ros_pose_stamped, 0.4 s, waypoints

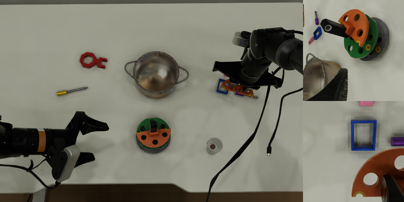R 373 -222 86, 1 4 -100, -25 -97 -4, 24. L 203 137 105, 16 -81 -57, -58 39 -72, 92. Camera 6 -3 885, 37 1 -93, 3 -100 0
right_pose: {position: {x: 0.3732, y: -0.2221, z: 0.0859}, orientation: {x: -0.992, y: 0.126, z: 0.000, w: 0.021}}
right_gripper: {position: 0.0237}
left_pose: {position: {x: 0.2030, y: 0.1371, z: 0.1051}, orientation: {x: 0.307, y: -0.830, z: 0.459, w: 0.073}}
left_gripper: {position: 0.0924}

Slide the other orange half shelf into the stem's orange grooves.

right_pose: {position: {x: 0.3120, y: -0.0587, z: 0.0932}, orientation: {x: -0.999, y: -0.033, z: -0.012, w: 0.002}}
right_gripper: {position: 0.0191}
left_pose: {position: {x: 0.2030, y: 0.1370, z: 0.1051}, orientation: {x: 0.307, y: -0.831, z: 0.459, w: 0.074}}
left_gripper: {position: 0.0925}
